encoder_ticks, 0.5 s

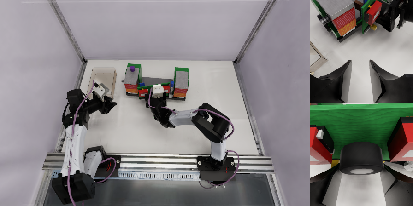R joints 56 111 56 31 44 16, 361 26 92, 95 15 -28, 16 -99 1, 66. L joints 12 48 42 -27 52 27, 258 237 218, 68 -65 -34, -69 -72 0, 32. Camera -173 12 956, 50 1 -87, 2 -100 -1
2682,3306,2690,2398,2549,2228,66,2187,2597,2529,1737,2637,2358,32

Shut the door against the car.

2687,3383,2813,2303,2671,2301,25,2187,2597,2529,1737,2637,2358,33
